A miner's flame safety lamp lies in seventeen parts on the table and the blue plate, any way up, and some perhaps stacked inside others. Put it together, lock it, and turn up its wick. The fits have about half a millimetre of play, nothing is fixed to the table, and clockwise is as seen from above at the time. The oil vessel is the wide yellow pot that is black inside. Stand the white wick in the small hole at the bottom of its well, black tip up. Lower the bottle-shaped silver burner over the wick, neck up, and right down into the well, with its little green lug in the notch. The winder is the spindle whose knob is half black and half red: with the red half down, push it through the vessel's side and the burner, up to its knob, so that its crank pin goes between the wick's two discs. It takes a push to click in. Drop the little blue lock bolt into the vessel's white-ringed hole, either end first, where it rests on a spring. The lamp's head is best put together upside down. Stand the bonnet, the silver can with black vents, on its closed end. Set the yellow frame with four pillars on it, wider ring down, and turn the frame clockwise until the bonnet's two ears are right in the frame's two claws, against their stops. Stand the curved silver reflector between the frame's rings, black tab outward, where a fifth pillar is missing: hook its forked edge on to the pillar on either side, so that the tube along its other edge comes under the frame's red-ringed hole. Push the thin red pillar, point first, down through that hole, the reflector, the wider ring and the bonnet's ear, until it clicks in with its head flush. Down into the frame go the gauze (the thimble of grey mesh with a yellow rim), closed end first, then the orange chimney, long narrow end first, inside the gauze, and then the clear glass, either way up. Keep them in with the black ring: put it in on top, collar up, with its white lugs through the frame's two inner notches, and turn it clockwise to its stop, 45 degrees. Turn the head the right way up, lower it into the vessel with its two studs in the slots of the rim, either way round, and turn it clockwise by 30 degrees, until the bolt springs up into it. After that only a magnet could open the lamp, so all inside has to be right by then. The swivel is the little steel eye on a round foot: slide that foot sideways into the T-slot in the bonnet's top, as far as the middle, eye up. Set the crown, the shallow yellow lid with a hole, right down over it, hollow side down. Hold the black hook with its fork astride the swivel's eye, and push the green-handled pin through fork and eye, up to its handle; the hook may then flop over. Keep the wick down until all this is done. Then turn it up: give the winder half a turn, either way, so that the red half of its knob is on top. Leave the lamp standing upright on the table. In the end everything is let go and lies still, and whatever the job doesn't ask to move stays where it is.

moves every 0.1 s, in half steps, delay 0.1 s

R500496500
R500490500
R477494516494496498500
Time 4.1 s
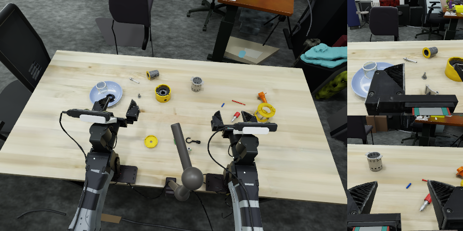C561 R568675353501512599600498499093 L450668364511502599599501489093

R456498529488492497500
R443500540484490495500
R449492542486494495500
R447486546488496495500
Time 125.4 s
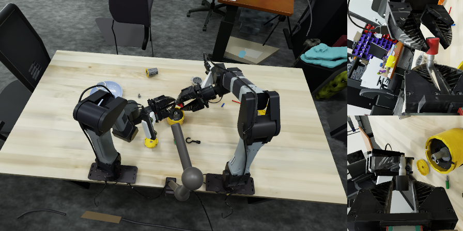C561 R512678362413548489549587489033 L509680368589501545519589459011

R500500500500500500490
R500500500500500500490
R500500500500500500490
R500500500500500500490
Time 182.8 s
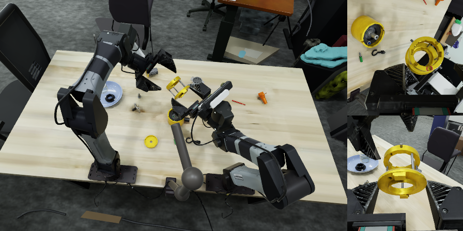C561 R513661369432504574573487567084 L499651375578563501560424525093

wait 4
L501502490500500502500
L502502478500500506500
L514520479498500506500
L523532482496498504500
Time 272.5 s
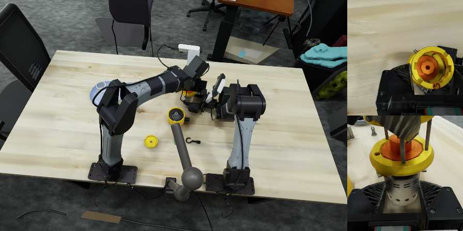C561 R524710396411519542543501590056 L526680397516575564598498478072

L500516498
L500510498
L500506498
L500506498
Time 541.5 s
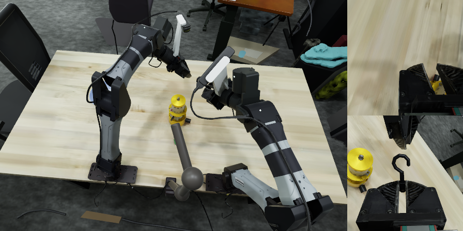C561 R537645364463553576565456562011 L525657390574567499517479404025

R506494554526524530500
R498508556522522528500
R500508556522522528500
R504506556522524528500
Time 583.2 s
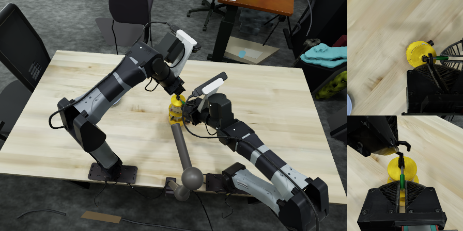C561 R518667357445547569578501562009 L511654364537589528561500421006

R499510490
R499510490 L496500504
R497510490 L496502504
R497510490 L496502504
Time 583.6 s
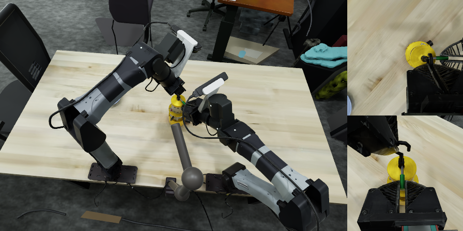C561 R518667357445547569579500562009 L511653364537589528560500420006

R497512492 L496502504
R497510492 L496502504
R500512494 L496502504
R500512494 L496502504
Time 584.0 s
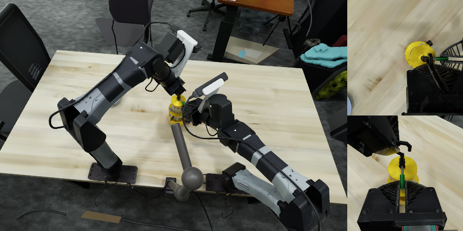C561 R518667356445547569579501562009 L511653363537588528560500420006

R500512496 L496502504
R500510496 L494502504
R500508498 L494502504
R500506500 L494502506
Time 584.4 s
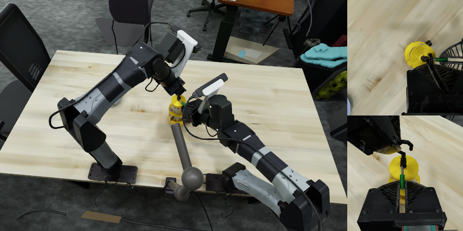C561 R517667356445547569578501562009 L511653363538588527560499420006

R502506500 L494502506
R502504502 L494502504
R502504502 L494502504
L494502504
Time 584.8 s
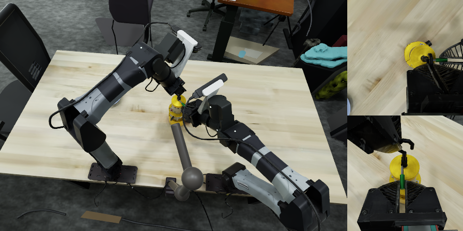C561 R517668356444548568578501563009 L511653363538588527560499420006

L494502504
L494502504
L494502504
L494502504
L494502504
L496502504
L496502504
L496502502
R504500504498502500500 L496502502
R509500507
R508498505
R506494506
R502492502
R502492502
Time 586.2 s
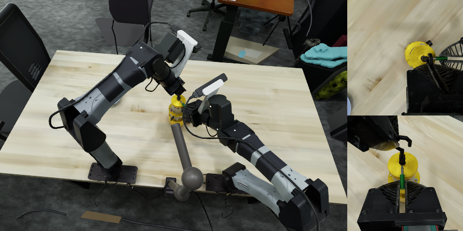C561 R518669356445549568578502562009 L511653363538588528560499420006

R502492504
R502490504
R502490502
R500490502
R500490502
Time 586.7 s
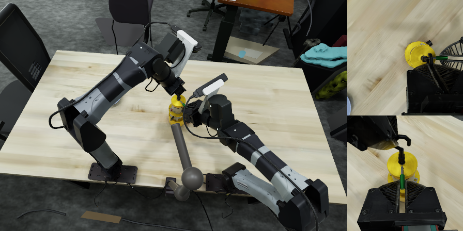C561 R518669356445549567578503562009 L511653363538589528560499420006

R500490502
R498490502
R498490502
R498490502
R498492502
R500496500
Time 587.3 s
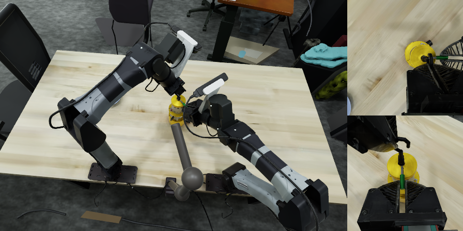C561 R518668356445549568578503562009 L511654363537589527560499420006

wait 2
R500496502502502500500 L502498502
R498494502 L502498502
R498494502 L502498502
R500496502 L502498502
L502498502
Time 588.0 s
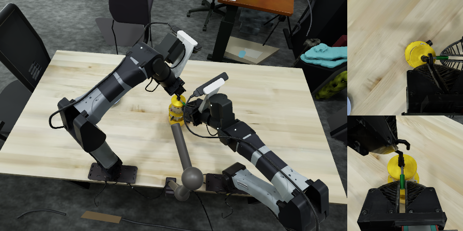C561 R518668356445548568578502562009 L511654363537589527560499420006

L502498504
L502498504
L502498502
L502496502
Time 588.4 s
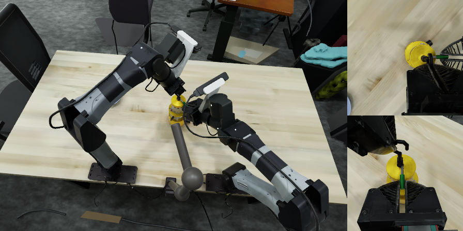C561 R519668357446548569579502561009 L511654363537589527560499420006

L502496502
L502496502
L502494502
L502494502
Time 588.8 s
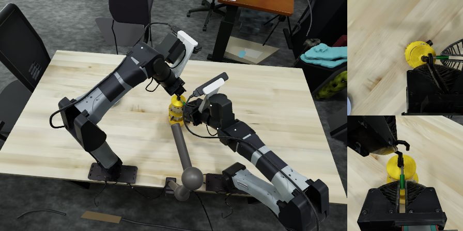C561 R518668357446548569579502561009 L511654364537589527560499420006

L500496500
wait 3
L498498498
L498496498
L498496498
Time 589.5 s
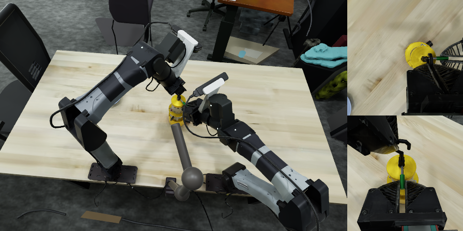C561 R518668357446548569579502561009 L511654364537589527560500420006

L498496500
L500496500
L500496500
L500496500
L500496500
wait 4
R498502498
R496502498500498500500
R496504498
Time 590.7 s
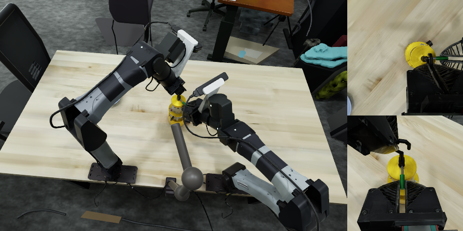C561 R518667357445548569579502562009 L511653364537589527560500420006

R498504498
R500506498
R500506500
R500506500
R500506500
R500506500
R500506500
R500506500
R502506500
R502506500
R502506500
R502506500
R502506500
R502506500
R502504500
R502506500
R502504500
R502504500
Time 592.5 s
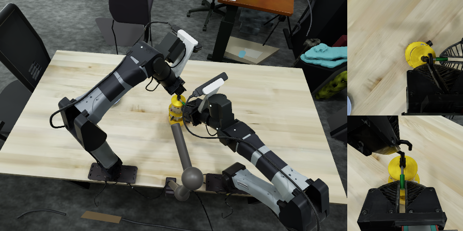C561 R518667356445548569579502562009 L511653364537589528560500420006

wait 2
R500508500498500498500
R498514502
R498514502496500498500
R498510504
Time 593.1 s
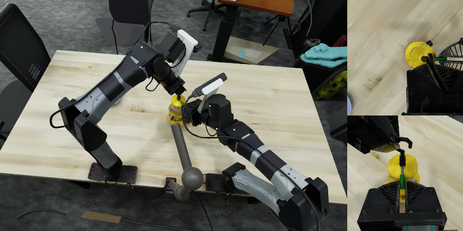C561 R518669357445549568579502562009 L511653364537589528560500420006

R498506504
R498506504
R496506504
R496506504
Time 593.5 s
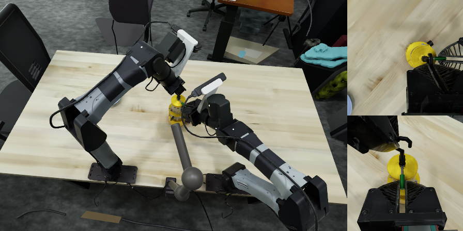C561 R517669357445549568579502562009 L511653364537589528560500420006

R496502504
R496498504500500500500
R496492504502500502500
R496490506504500502500
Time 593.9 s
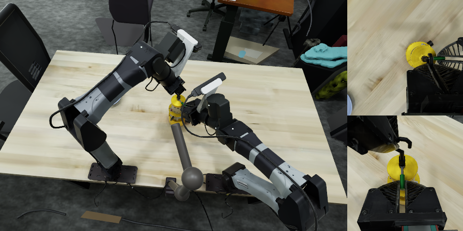C561 R517669358445549568579502562009 L511653364537589528560500420006

R496492506
R496490506
R496490506
R496490506
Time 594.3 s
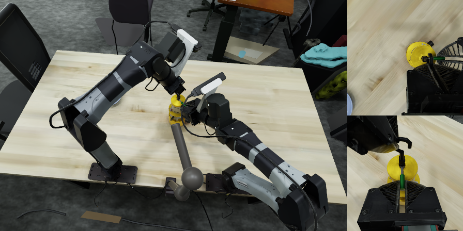C561 R517669358445548568579502562009 L511653364537589529561501420006

R496490506
R496490506
R496490506
R496488506
R498488504
R498488504
R498488504
R498490502 L502502498
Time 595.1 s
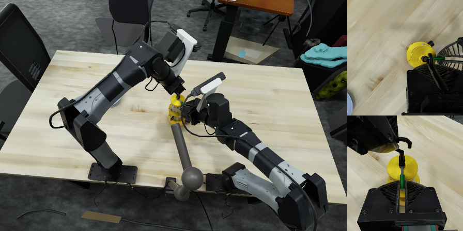C561 R517669358445548568578502562009 L511653364537588529561501421006

R498490502 L502502496
R498490502 L502502496
R498492502 L502502496
R498492502 L502502496
R498492502 L502502498
R498492502 L502502498
R498492502 L502502498
R498492502 L502502498
R498492502 L502502498
R498492502 L502502498
R498492502
R498492502
R498492502
R498492502
R498492502
R500478500506500504500
R502466496510500505500
R504472494508500505500
R505478492506500504500
R505484492504500502500
R505488490502500502500
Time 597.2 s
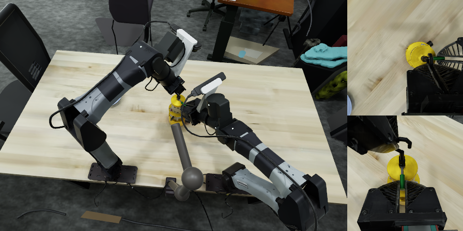C561 R517669358445549568579502562009 L511653364538588528561499420006

R503488492
R505494492500500500500 L496502502
R505498490498500498500 L496502502
R505498490 L496502502
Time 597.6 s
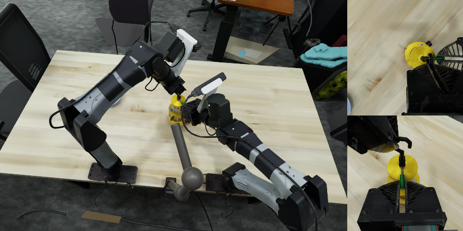C561 R517669357445549568579502562009 L511653364538588527560499420006

R503496492 L496502504
R503496492 L496502504
R503496492 L496502504
R503496492 L496502504
R503496492 L496502504
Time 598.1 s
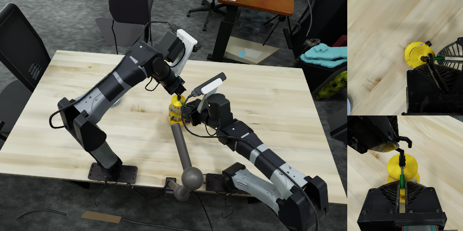C561 R518669357446550568579502562009 L511653363538588527560499420006

R502496494 L496502504
R500496498 L496502504
L496502504
L496502502
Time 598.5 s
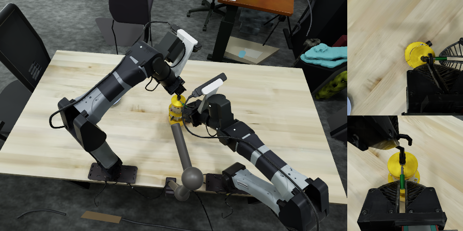C561 R518669356446550567579502562009 L511653363538588527560499420006

L496502502
hold
hold
hold
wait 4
